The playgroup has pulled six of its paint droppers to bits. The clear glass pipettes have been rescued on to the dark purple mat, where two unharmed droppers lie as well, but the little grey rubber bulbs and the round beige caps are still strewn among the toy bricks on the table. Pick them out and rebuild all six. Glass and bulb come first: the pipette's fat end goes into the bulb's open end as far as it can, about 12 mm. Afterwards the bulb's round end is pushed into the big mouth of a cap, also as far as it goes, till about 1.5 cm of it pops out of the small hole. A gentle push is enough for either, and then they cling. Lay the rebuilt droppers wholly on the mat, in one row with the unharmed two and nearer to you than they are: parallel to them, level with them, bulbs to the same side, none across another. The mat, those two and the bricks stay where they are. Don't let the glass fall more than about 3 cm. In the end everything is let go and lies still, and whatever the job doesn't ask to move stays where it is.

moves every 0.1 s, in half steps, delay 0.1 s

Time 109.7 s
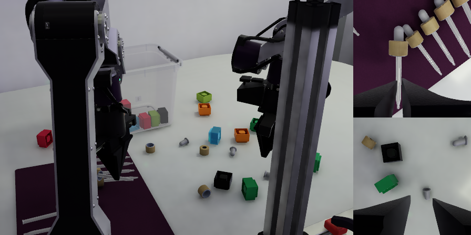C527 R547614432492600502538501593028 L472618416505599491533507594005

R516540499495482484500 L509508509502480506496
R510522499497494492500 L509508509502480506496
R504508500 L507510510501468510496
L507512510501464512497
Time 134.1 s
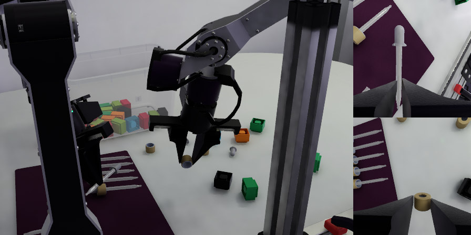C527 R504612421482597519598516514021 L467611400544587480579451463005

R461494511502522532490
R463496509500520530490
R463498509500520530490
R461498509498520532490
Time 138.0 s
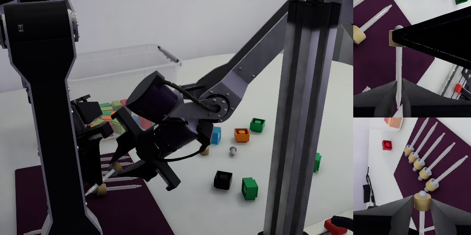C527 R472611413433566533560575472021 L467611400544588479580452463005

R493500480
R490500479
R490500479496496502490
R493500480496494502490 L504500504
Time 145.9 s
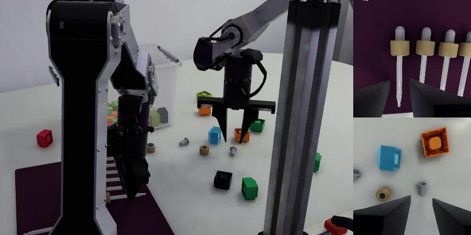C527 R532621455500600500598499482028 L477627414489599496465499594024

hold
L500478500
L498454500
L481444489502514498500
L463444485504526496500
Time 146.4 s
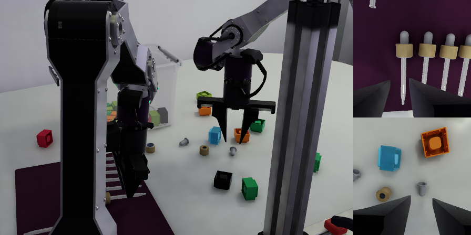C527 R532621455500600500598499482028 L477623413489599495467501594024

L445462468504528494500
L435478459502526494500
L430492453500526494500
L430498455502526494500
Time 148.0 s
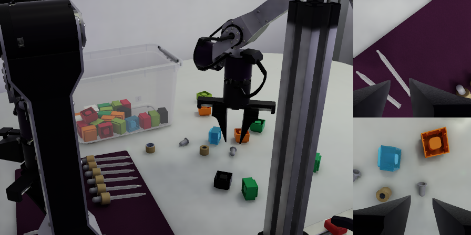C527 R532621455500600500598499482028 L447619393498600500531500595024

L485506489502504498500
L485504489500504498500
L487504491500504500500
L492502495500550500500
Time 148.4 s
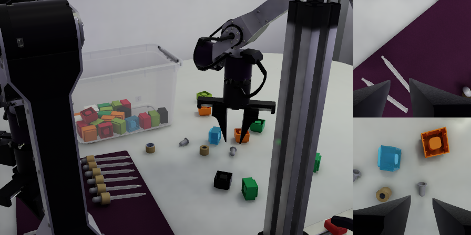C527 R532621455500600500598499482028 L444620392499600501535500594024

L496502496500594500500
L498500496500604500500
L498500498500606500500
L498500498500606500500
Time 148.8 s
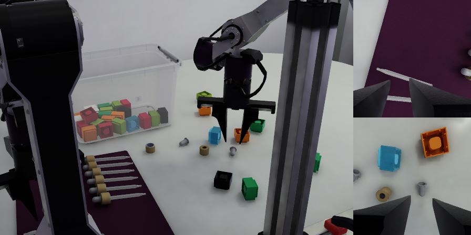C527 R532621455500600500598499482028 L444621391500600501585500552024

L500500498500606500500
L500500500500606500500
L500500500500606500500
L500500500500606500500
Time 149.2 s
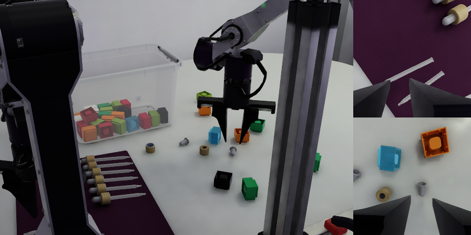C527 R532621455500600500598499482028 L444621391500600500596500474024

L500500500500608500500
L500500498500608500500
L500500498500606500500
L500498500500558500500
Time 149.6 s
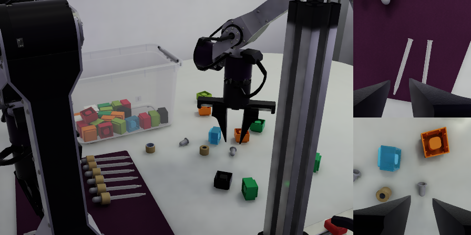C527 R532621455500600500598499482028 L444621391500600499546499411024

L500498500500512500500
hold
hold
R500518500 L500516500
R502536500 L500532500
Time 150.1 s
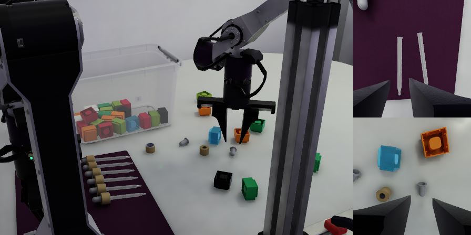C527 R532621455500600500598500482028 L443621391500600500531500405024

R506548498 L502540498
R510548495 L504536494
R508532495 L502524496
R506520496 L502516496
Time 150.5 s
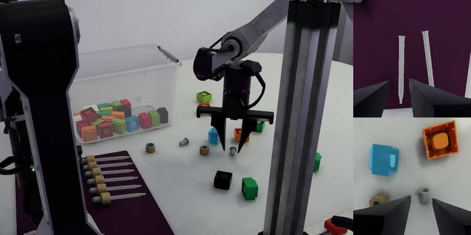C527 R532627456500600500598500482028 L443627391500600500531500405024

R504512498 L502514498
R502508498500500500472 L502510496500500498477
R502506498500500500472 L502506496500500498477
R504504498500500498486 L500502502502500500490
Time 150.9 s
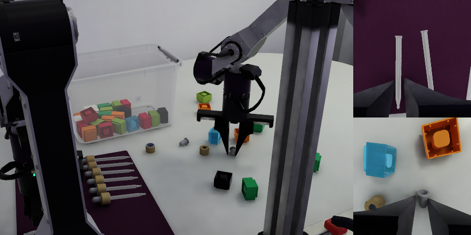C527 R532629456500600500598500482012 L444628390500600499531499405008

R504504498500500498491 L500498502
R504504498500500498491
R504504498500500498491
R504496498
R504488498
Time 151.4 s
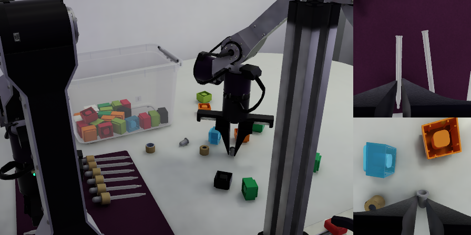C527 R532629456500600500598500482010 L443628391500600500531500405005

R502484498
R498480500
R496478502
R494476502
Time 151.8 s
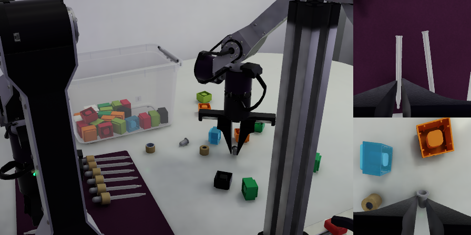C527 R534628455502600500598498482010 L444628391500600500531500405005

R494480502
R494486502
R494490502
R496492502
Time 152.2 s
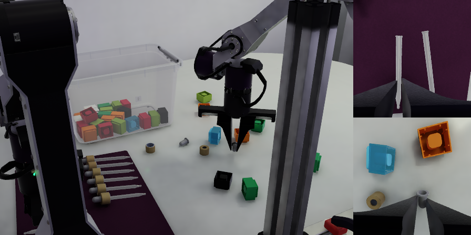C527 R533626455501600500598499482010 L444628391500600500531500405005

R496492502
R496494502
hold
hold
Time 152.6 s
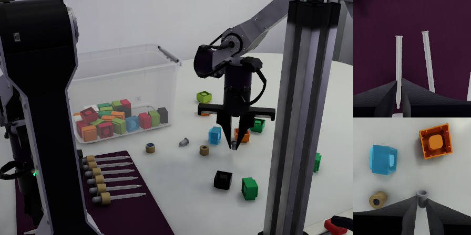C527 R533625455501600500598499482010 L444628391500600500531500405005

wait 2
R500478500 L500492500
R500454500 L500484500
R496462502500454504491 L500476500
R494482504500406504491 L498472504
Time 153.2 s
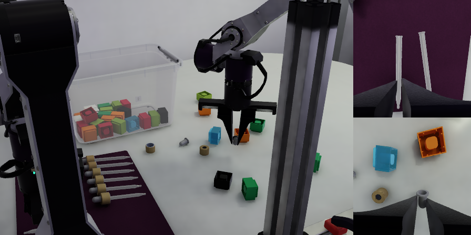C527 R533620455501600500599498489010 L444627390501600499531499405005

R498496500498392500491 L500472504500494498496
R500500498498394500491 L502476504498490494496
R500502500498394500491 L504478506495486492496
R500504500498392500491 L507480508495484492496
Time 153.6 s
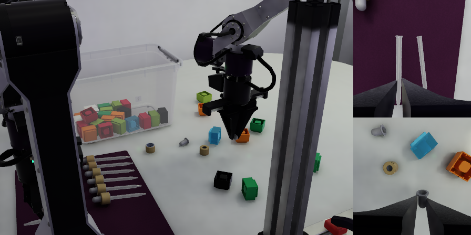C527 R533618456500600500578499563010 L445622390503600498535497406005

R500504498498392500491 L509484507495486492496
R500504498498392500491 L511486507495486492496
R487490493504428506491 L513486507493484492496
R475476488511464513491 L513486507493484492496
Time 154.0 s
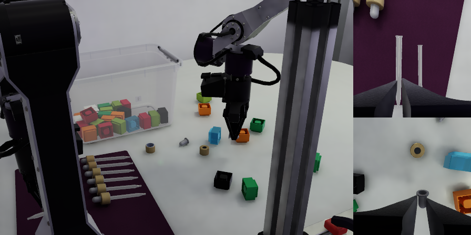C527 R533618456500600500513500599010 L447619391509599496546492411005

R456476477515470517491 L515488509493486492496
R445482468519468519491 L515490509493486492496
R439490462521464518491 L517492509493488492496
R441494460521464516491 L517492509493488492496
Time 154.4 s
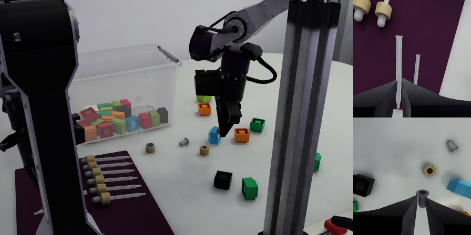C527 R524614452488599510492489599010 L449616393515599493555486417005

R441496460521464514491 L517492509493486492496
R441498460521464512491 L517492509491486493496
R439498460523466512491 L519492509491486493496
R439500460525466512491 L519494511491486493496
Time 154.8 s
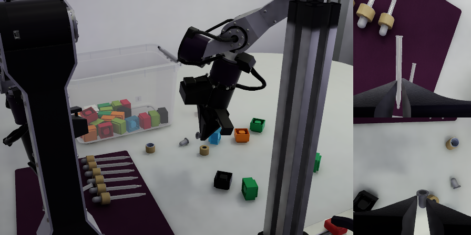C527 R513613446475595520471473592010 L453614394521597490562479425005

R441500460525466512491 L519494511491488493496
R443502458525468510491 L517494509491488493496
R443504460527470508491 L517494509491486493496
R441506458529468506491 L519496509491486493496
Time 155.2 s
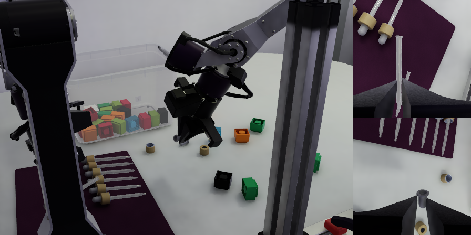C527 R501611440461587531457453577010 L456613396527595488568472433005

R443508458531470506491 L519496509489488493496
R443508458531470506491 L519496509489488493496
R443508456530472504491 L519496511489486493496
R443510458530474504491 L519496509490486495496
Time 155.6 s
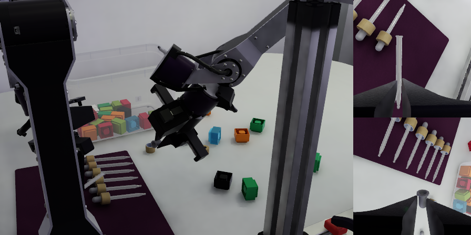C527 R490610434450577540446436555010 L459612397533593485573464442005

R443512456530474504491 L517496509490488495496
R451514460526478504491 L517496507492492495496
R465516466520484503491 L512498505494494496496
R478512470510492499491 L512498505494492496496
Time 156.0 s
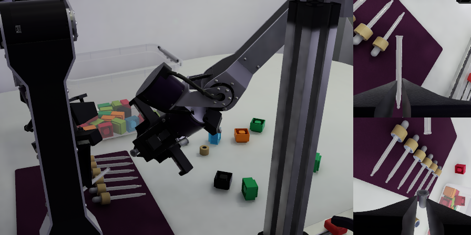C527 R480611427442567546441426533010 L462611399538591483577459450005

R484508471 L512498505492492497496
R486504475 L510498505494494496496
R491504481 L508498505496496496496
R495506484 L508498503496494496496
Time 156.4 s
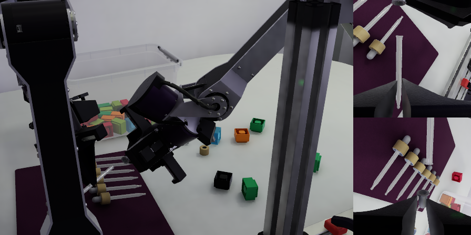C527 R477612423440565547441425529010 L464610400541589482578455456005

R495506484 L508498503494494498496
R493504482 L508498503494496498496
R493504482 L508498505494496496496
R495504486 L508500503494496496496
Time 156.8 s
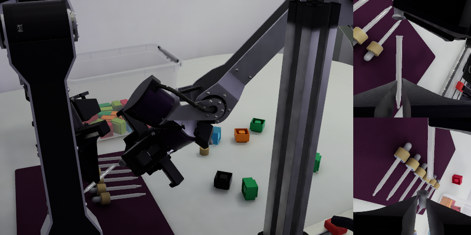C527 R476612420440565547441425529010 L466609400543588480579453461005

R497504492 L504502502
R500506496
R500504498
R500504498
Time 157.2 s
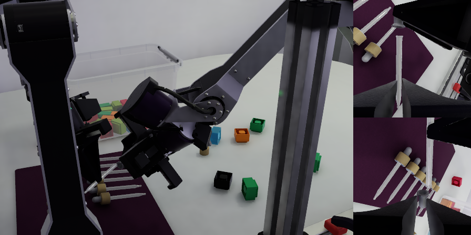C527 R475612419440565547440425529010 L466609400544587479579451463005

hold
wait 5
R498494498
R496490498
R494484496
